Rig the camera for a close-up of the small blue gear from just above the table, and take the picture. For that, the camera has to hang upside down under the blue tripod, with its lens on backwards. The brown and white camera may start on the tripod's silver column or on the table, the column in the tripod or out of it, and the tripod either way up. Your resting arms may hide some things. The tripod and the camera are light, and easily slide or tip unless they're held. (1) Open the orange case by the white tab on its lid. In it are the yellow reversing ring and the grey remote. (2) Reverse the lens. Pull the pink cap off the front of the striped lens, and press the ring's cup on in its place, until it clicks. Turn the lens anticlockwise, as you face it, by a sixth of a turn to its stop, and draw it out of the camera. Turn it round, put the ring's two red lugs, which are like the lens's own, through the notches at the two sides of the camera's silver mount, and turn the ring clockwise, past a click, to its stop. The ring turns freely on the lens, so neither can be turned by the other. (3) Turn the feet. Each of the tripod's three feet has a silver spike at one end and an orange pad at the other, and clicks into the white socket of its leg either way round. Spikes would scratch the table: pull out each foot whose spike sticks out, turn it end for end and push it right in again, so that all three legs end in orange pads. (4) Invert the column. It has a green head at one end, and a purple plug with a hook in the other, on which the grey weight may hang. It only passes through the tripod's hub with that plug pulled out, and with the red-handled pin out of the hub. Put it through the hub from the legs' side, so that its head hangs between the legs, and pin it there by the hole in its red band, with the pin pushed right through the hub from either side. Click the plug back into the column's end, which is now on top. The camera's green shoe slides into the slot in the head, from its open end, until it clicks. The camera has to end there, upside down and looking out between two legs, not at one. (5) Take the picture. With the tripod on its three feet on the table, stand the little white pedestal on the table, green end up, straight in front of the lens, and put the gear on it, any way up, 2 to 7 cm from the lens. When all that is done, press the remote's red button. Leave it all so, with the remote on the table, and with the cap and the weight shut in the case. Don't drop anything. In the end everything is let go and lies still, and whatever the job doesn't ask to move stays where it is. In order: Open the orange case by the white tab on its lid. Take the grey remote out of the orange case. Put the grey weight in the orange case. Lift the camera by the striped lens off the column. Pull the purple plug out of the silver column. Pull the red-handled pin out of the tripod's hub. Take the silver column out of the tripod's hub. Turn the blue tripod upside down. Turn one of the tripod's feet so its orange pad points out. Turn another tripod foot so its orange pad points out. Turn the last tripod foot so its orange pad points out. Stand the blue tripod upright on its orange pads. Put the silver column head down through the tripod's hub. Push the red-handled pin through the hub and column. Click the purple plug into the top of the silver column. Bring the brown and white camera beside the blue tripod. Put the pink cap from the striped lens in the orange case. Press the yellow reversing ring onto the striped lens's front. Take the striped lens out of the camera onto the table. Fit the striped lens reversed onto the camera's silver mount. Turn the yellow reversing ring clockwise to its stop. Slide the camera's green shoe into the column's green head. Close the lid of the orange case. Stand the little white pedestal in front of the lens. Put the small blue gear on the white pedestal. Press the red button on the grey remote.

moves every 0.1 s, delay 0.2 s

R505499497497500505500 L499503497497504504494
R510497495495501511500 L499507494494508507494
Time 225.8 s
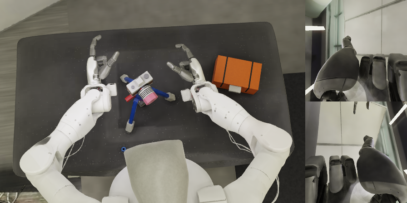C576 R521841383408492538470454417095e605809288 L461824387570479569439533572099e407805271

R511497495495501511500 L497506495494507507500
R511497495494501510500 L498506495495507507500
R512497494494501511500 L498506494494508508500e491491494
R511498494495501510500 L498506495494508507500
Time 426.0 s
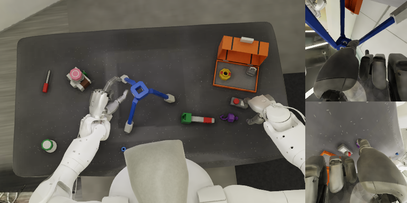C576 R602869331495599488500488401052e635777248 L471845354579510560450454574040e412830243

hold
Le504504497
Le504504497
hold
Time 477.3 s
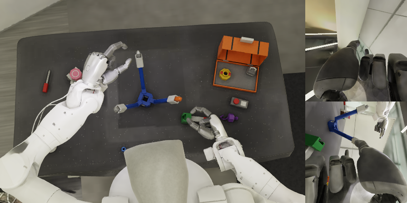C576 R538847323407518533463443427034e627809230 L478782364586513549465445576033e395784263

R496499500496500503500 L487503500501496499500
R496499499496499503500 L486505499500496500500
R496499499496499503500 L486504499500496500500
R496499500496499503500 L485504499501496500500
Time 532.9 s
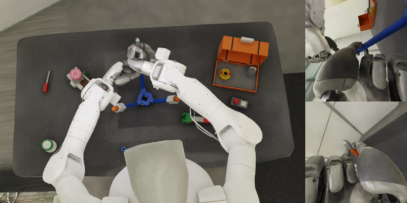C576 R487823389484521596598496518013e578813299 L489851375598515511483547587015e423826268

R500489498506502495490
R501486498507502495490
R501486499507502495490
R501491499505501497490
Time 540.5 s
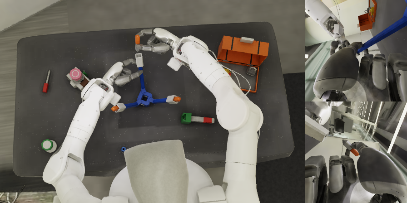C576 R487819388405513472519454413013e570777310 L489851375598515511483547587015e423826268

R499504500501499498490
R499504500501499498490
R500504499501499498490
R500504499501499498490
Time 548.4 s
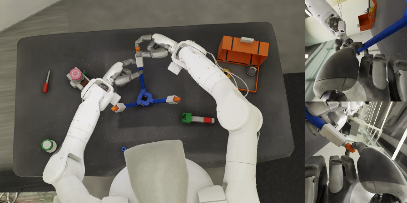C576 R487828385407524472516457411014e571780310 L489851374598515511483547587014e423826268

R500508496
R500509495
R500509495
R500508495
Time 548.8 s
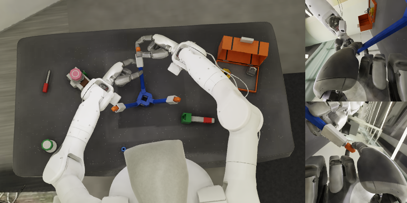C576 R487829385407524473515458411014e571780310 L489851374598515511483547587014e423826268

R500507495
R500507495
R500507495
R500506496
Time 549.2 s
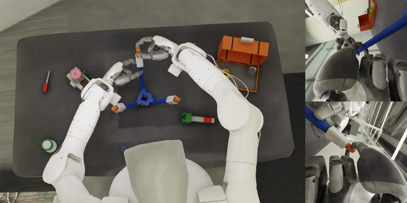C576 R487831384407525472515457411013e572781309 L489851374598515511483547587014e423826268

R500505496
R500506496
R500506496
R500506496
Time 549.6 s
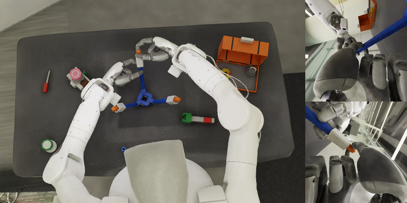C576 R487832384407524473515458411013e572781309 L489851374598515511483547587014e423826268

R500506496
R500506496
R500506496
R500505496
R500505496
R500505496
R500505496
R500505496
R499504497
R499503497
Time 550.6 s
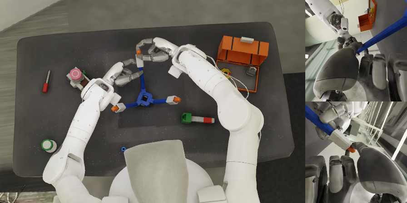C576 R487833383407525472515457411013e572781309 L489851374598515510484547587014e423826268

R499503497
R500503497
R500503497
R499503497
R499503497
R499503497
R500503497
R500503497
R499503497499499499522 L500500501500499500523
R499503497499499499522 L500500501500499500523
R499503497499499499517 L499500501500500501518
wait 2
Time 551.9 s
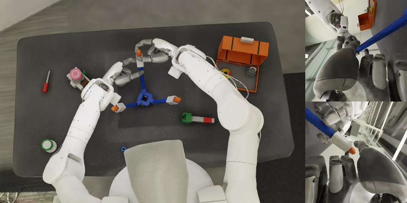C576 R487834383408525471516456411030e572781309 L488851375598516512482547586033e423826268

L501501499
hold
hold
hold
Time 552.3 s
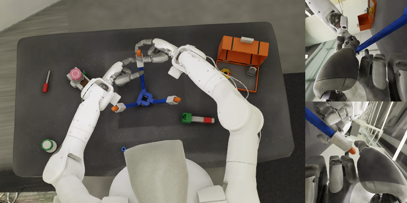C576 R487834383408525471516456411031e572781309 L488851375598516511482547586033e423826267

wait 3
R504499501 L495502497497499498500
R508498502 L490504495495499497500
R509497503 L487506495494499497500
R509497503 L488505495493499497500
R507498503 L490505496494499497500
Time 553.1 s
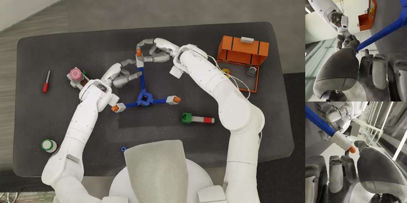C576 R489833383408525471516456412031e573781309 L485852373598513511484553583033e422826266

R508498503 L490505496495499497500
R510497503 L489506494495499497500
R512496504 L488507494494499497500
R510497503 L490506495495499497500
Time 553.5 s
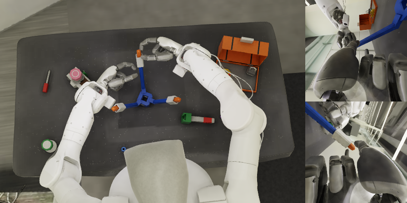C576 R493832384408525471516456412031e574780309 L481854371599510511485560579033e420826264

R511499504501501500513 L495504497
R513499505500501499513 L499503498
R514499505500501498507 L500502499500500499500
R514499505500501498500 L500502499
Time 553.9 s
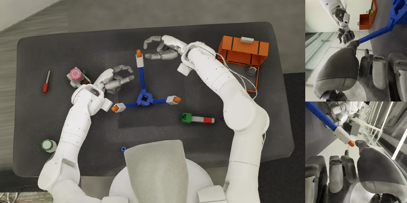C576 R497832386408526472515456411042e577780309 L479856370599508512486564576033e419826263

R514499505500501498500e509501498 L501503499501501499500
R514499505500501497500e510501498 L501503499
R515500505 L501502499500500499500
R512499504500501499500 L500501499
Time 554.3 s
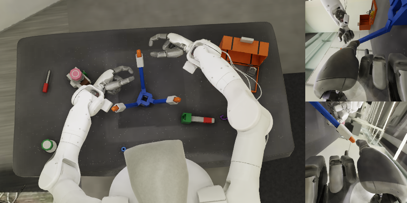C576 R503831387408529473512456411043e579779308 L479857369599506511487563577033e419827263

R512500503500501498513 L503502499502500499500
R513500503500501497513 L506502500504500499500
R514500502500501497507 L507503500504501499500
R515499502501501497500 L507502501504501499500
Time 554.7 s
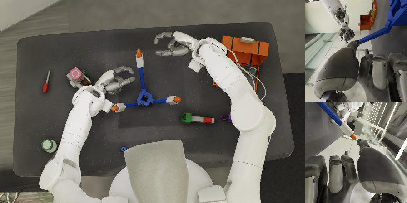C576 R508831389409532474510455411054e582779308 L480858369599505511488561578033e420827263

R515499503501501497500 L508501501504501500500
R515500503500501497500 L507502500504500500500
R511500502 L505502500503500500500
R510501498501500497500 L507503500504500500500
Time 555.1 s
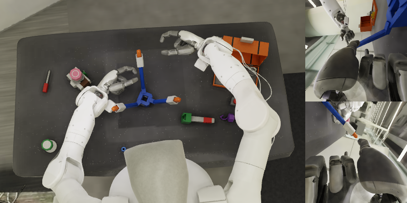C576 R514831390410536475507455411054e585776307 L483859369599504510490556582033e423828264

R511502493501500495500 L510502501506501500500
R512502493501500494500 L511502501506501499500
R512502493502500494500 L511502501507501499500
R511502493502500495500 L511502501506501500500
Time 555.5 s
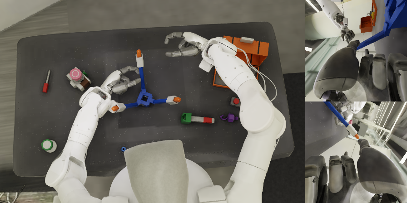C576 R518832387413543475504456410054e588773306 L487860369600503509491550586033e425829265

R509502491501499495500 L506501501503500500500
R506503489501499495500
R506503488502499495500
R506504488502499495500
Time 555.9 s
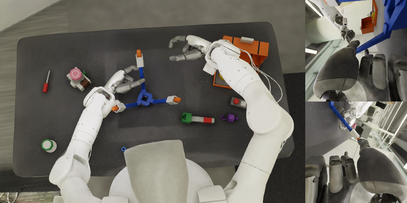C576 R522833383417550474502457410054e592769304 L490860369600502508492545589033e428830266

R505503489502499495500
R505503488502499495500
R504502492501500496500
R504502492501500496500
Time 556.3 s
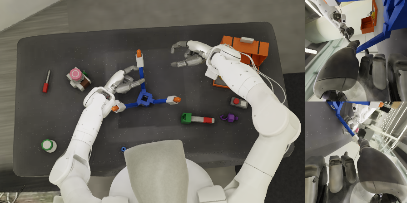C576 R524835378422557474501460408054e595765301 L490861370600502509491545589033e428830266

R505503489501499495500
R505503488502499495500
R505503488502499495500
R505503488501499495500
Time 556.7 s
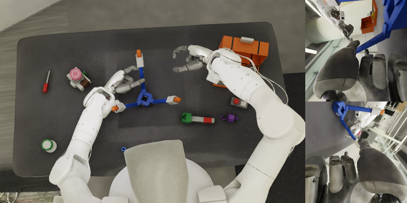C576 R525836373426563474499461408054e598762299 L490861370600502509491545589033e428830266

R505503489501499495500
R504502492502499496500
R504502491502499496500
R504503489501499495500
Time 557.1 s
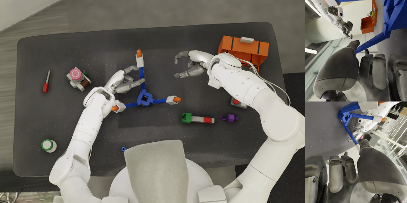C576 R527838368432568474498463407054e600759297 L490861370600502509491545589033e428830266

R505503488501499495500
R505503488502499495500
R505504488502499495500
R504504488502499495500
